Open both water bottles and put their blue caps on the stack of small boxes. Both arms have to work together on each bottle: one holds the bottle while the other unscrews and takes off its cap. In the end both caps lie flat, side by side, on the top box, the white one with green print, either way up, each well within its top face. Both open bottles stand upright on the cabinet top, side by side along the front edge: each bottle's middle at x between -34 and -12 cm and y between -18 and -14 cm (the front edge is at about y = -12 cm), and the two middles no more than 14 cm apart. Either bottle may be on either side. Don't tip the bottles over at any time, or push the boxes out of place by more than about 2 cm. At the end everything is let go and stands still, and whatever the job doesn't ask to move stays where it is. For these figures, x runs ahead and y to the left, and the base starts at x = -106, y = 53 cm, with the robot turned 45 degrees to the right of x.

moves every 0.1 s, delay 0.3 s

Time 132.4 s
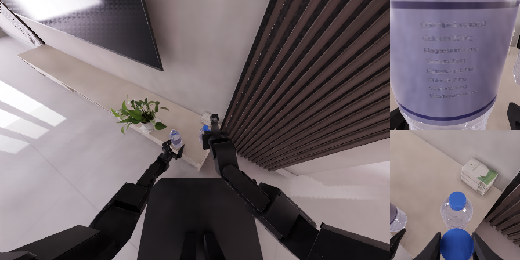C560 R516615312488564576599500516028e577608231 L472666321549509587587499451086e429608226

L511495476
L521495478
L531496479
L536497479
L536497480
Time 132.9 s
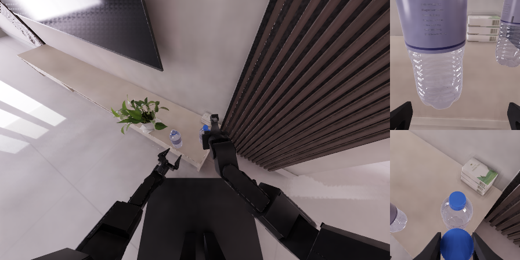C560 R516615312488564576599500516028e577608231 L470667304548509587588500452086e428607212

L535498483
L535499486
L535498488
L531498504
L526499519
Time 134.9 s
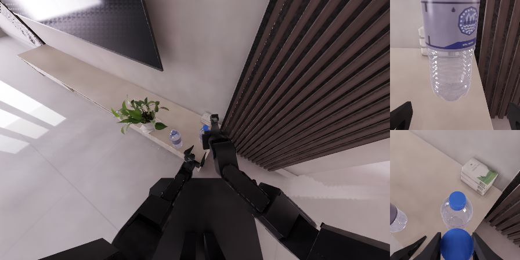C560 R516615312488564576599500516028e577608231 L507665310549508587587499451086e448611219

L495503502
L495503502
L496501502
L497502502
L497502501
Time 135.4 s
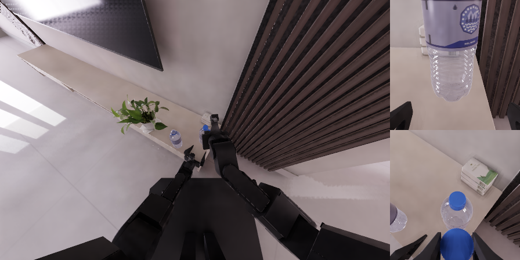C560 R516615312488564576599500516028e577608231 L507666310549508587587499451086e448611220

L497502500
L498501500
hold
hold
hold
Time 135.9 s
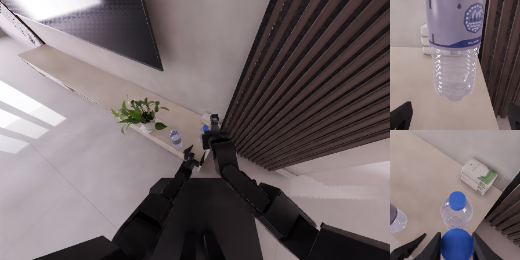C560 R516615312488564576599500516028e577608231 L506666311549509587587499451086e448611222

L505500509
L509500518501499500500
L514499530
L520498531
L521500526
L513503512
L510505508
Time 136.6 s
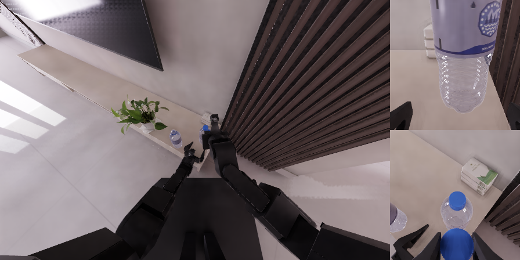C560 R516615312488564576599500516028e577608231 L508666320548508587588501452086e450611228

L509503510
L512502512e506498520
L512497514500499500500e505497520
L513499508
L509503503
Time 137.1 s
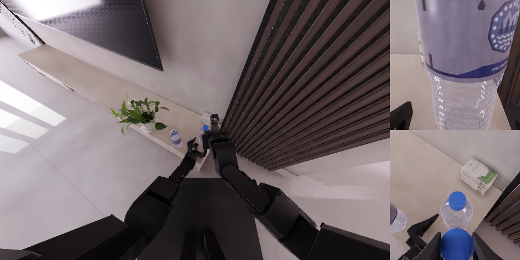C560 R516615312488564576599500516028e577608231 L511667326547509588588500453086e454610237

L508504503
L511501506
L512498507
L510499504
L508500500
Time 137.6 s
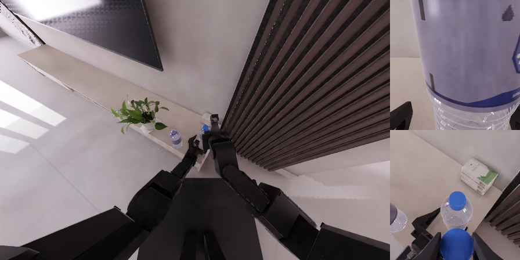C560 R516615312488564576599500516028e577608231 L513667331547509588588501453086e455609243

L506501499
L507500499
L507500499
L507500499
L505500500
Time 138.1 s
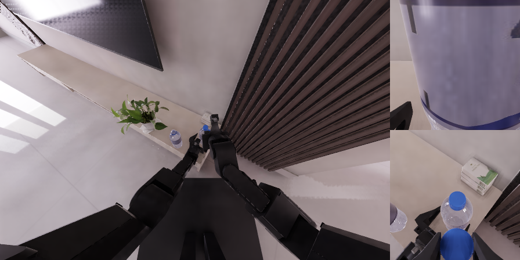C560 R516615312488564576599500516028e577608231 L513666332547509588588501453086e456609245

L503500500
hold
hold
L501500500501500500460
L500500500501500500460
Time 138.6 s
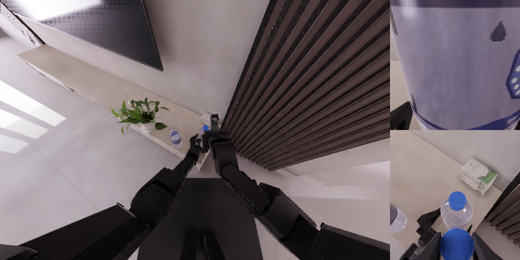C560 R516615312488564576599500516028e577608231 L515666332547509588588501453086e457609245

L500501500500501500460
L499501500500501500460
R501502510500502500490 L499500500500500500460
R502503520500503500490 L499500500500500500460
R503503532500505500490 L497495499
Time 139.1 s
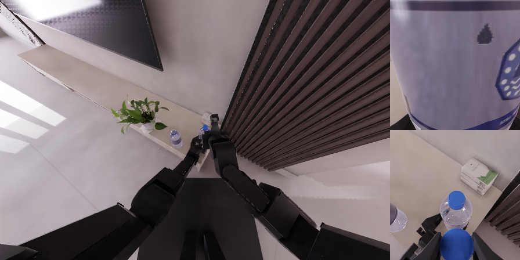C560 R516615312488564576599500516028e577608232 L515666332547508588588501453060e457609245

R505500542502507500490 L496491496e487503490
R503500535502506500490 L496487496e486503490
R503504532500505500490 L490487488504501500490
R504506535500505500490 L485489483503500499490
R504503534501505500490 L486487486504500498490
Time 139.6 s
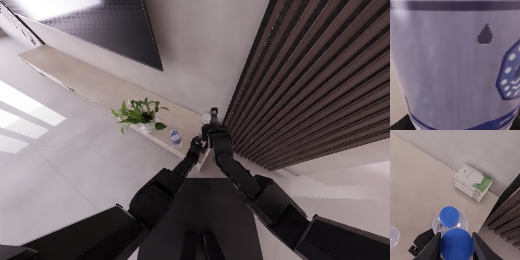C560 R517617324494564576600500508028e573608238 L514666330547512588588500453060e454609242

R503507533500504500490 L485490484503500499490
R503514533500504500490 L485488484503500498490
R505512529500504499490 L487488487503500498490
R504517526499503499490 L484489486503500498490
R502522527500502500490 L483489483503499498490
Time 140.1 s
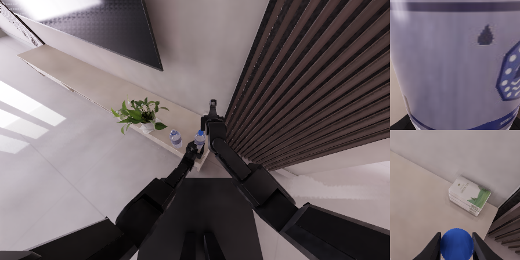C560 R518621339499564577600501500028e568607247 L507665321547512587588501452059e446611232

R504521523 L485489487503499498490
R504522520 L487495490503499498490
R503523519 L489500493503499498490
R503523518 L489503494
R503513512 L490504495
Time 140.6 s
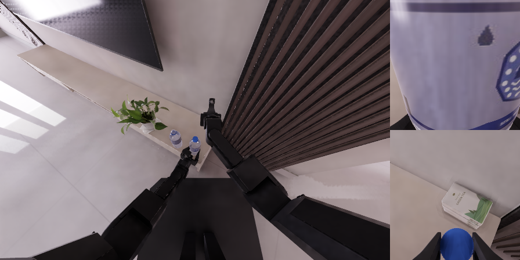C560 R519631348502564577600501497028e564606252 L500666312548511587588501452059e440610224

R502509511 L492503498
R501507512 L493502499
R501508512 L494501499
R502506511 L494501499
R501505510 L494501499
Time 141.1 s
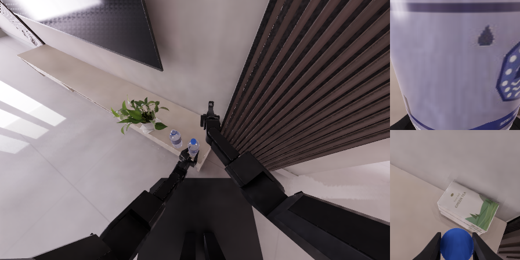C560 R520640353502565576600500497028e562605255 L499666311548509587588501452059e439610223

R501503510e502495513 L495501500
R500502510e503495513 L496501499
R501501510 L498501499
R503504508 L498501499
R503503506
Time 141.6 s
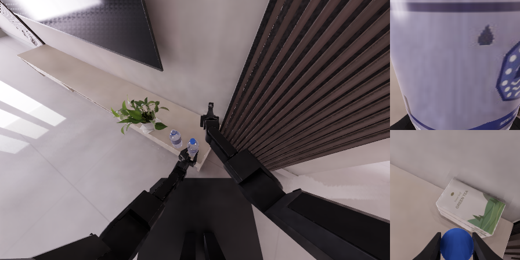C560 R519644355502565576600502496028e561605257 L498666311547508588588500452059e439610223

R503498506
R502495507
R502494507
R502495506
R502495506
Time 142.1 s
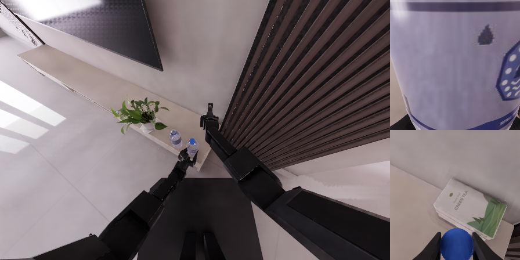C560 R520647356503565576600500496028e561604258 L497666311547509588588500453059e438610223

R501496505
R501498503
hold
hold
hold
R502501500
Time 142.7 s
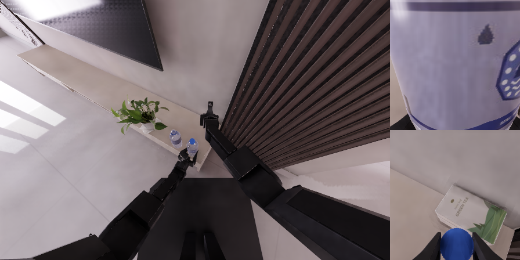C560 R520645357502565576600501496028e561604259 L497666311547509588588500453059e438610223

R502501500
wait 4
R500505506
R501509512500501500490
R502516521
R499519523
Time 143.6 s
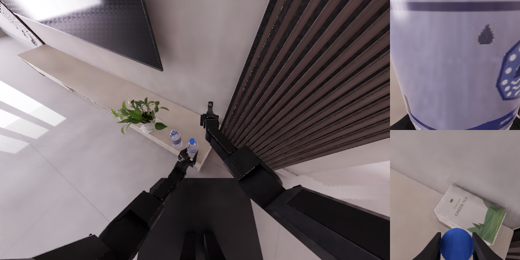C560 R520645358502564577600501497028e561603261 L497666311547509588588500453059e438610223

R497516516498502501490
R496514511498502501490
R495515509
R495513510e491490518
R494509509e493490517
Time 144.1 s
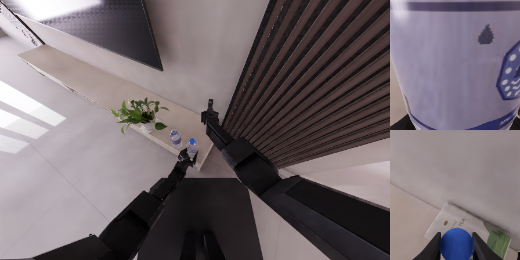C560 R522650367503563578600499496028e559599269 L497666311547509588588500453059e438610223

R495507508
R495508503
R492509499
R489509499
R489508500
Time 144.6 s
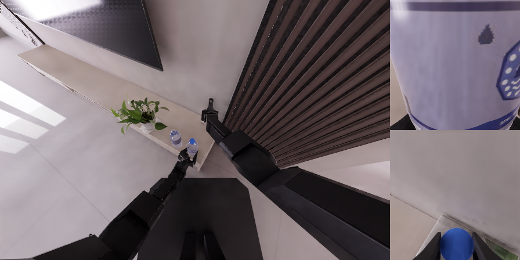C560 R524654373505564577600499494028e557595275 L497666311547509588588500453059e438610223

R491508501
R491506500
R492504498
R491502498
R491501498
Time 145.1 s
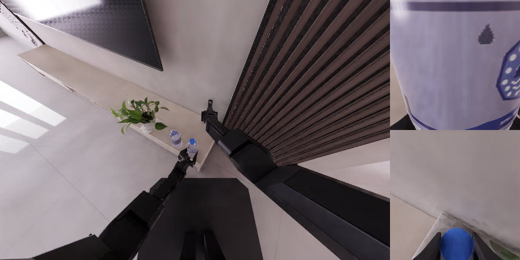C560 R523657373504564577600499495028e555594277 L497666311547509588588500453059e438610223

R491501498
R491501498
R492502498
R497502499
R500502499
R501502499
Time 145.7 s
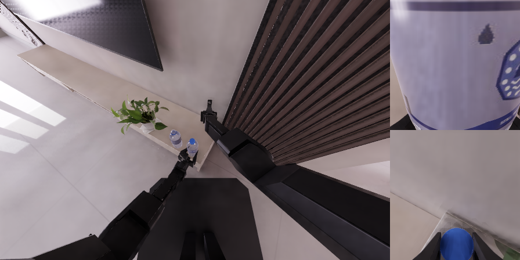C560 R521657373503564577600500495028e554593277 L497666311547509588588500453059e438610223

hold
R500501500500500500523
R500501499499500500523
R500501499499500500521
R500499501
R500489497
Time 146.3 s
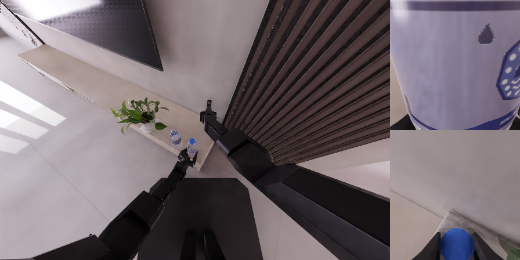C560 R521657373504565576600500495046e554594277 L497666311547509588588500453059e438610223

R500479493
R498460487503499500500
R503455479503499499500
R499449475504497501500e532511480
R495447475504497501500e528507486
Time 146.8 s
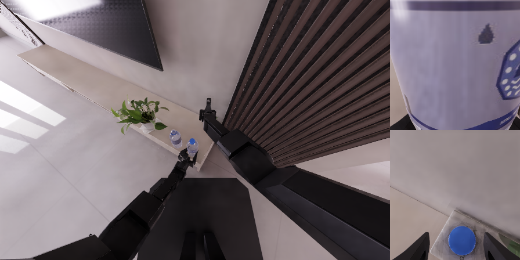C560 R520650370505567574600500493049e557596273 L497666311547509588588500453059e438610223

R491448472505496500500
R485455466503495501500
R480472462502493501500
R481482466502493500500
R483490468501494499500
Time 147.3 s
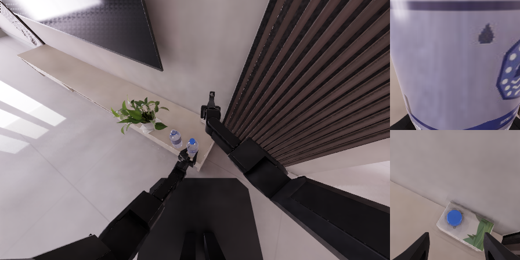C560 R519628356503566575600501495049e566600266 L497666311547509588588500453059e438610223

R482494468501493499500
R480499467500492500500
R480502467500492499500
R480503467500493499500
R478504466500493500500e496509481
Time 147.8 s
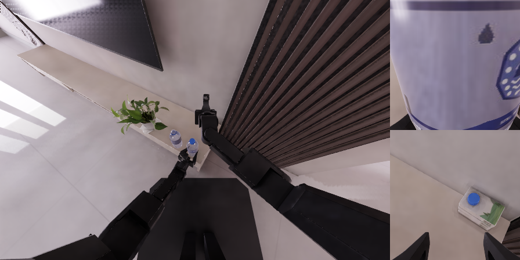C560 R509621342495564576600502506049e568603260 L497666311547509588588500453059e438610223

R477504467499492500500
R475505465498492500500
R471499467500492500500
R470500466500492501500
R482509468500495502500
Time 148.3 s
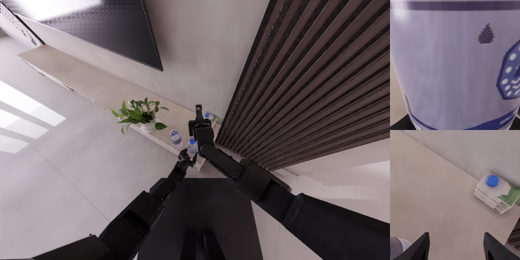C560 R501623328488565575599499516049e567606252 L497666311547509588588500453059e438610223

R495515472
R501519476
R501512484
R504510487
R505511487
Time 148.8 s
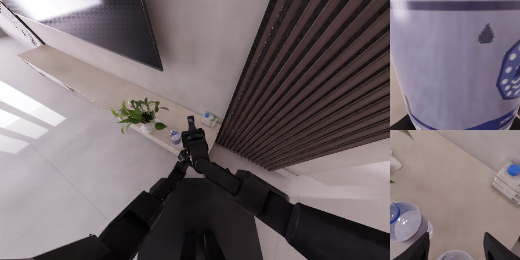C560 R493625317483564575598501522049e565608246 L497666311547509588588500453059e438610223

R504513485
R503513486
R503511488
R504511488
R504512487498498498500
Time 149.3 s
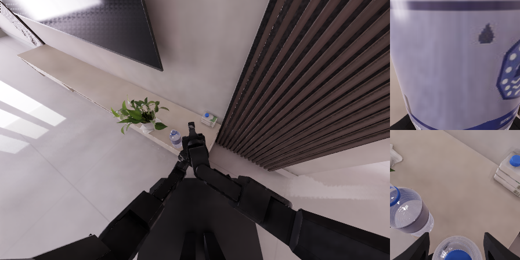C560 R494629313482563575598501522049e566609242 L497666311547509588588500453059e438610223

R503511487
R503509490e503502490
R502507492e502502491
R503505494
R503502499
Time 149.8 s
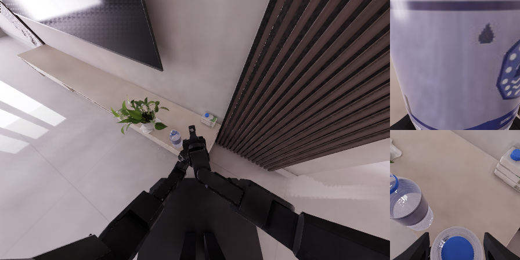C560 R494631311482564575597501523049e567609239 L497666311547509588588500453059e438610223

R503501499
R503502499
R502502499
R502502498
R502502499
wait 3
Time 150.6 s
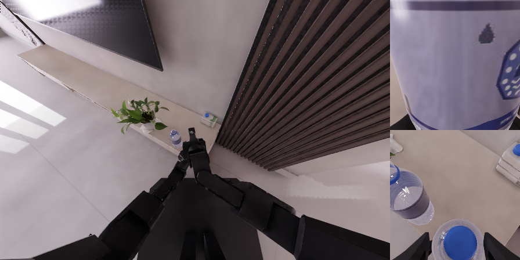C560 R495632309482565574597500523049e567609238 L497666311547509588588500453059e438610223

hold
R501501500500500500460
R503501500500500500460
R502501500500500500464
R501501500500500500473
R500500500500496500473
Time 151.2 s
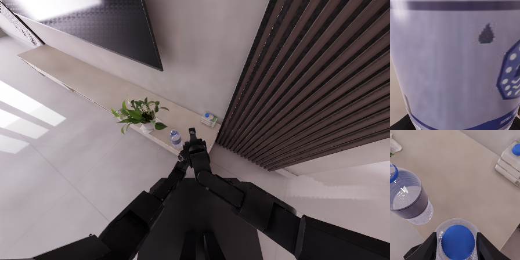C560 R495633309482565574597500523032e568609237 L497666311547509588588500453059e438610223

R500500500500492501473
R501500501500486500490
R501501501500482499490
R502501501500480499490
R502500501500480499490
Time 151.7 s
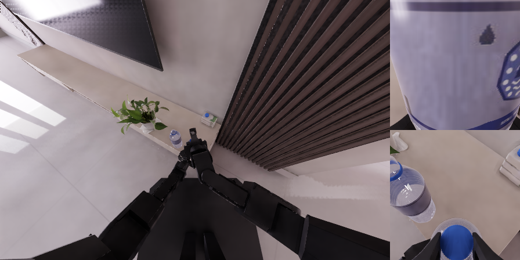C560 R495633309473564572594501534028e574608239 L497666311547508588588500453059e438610223

R502500501501481499490
R502500501501481499490
R501500501501480499490
R501500502502480498490
R501501503501481498490
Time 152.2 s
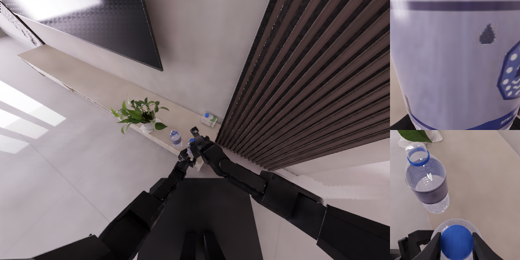C560 R495632308449564558576503564028e588601248 L497666311547508588588500452059e438610223

R501501503501481499490
R501501504501481499490
R501501504501481499490
R501501504501481499490e506483524
R501501504501481499490e503484524
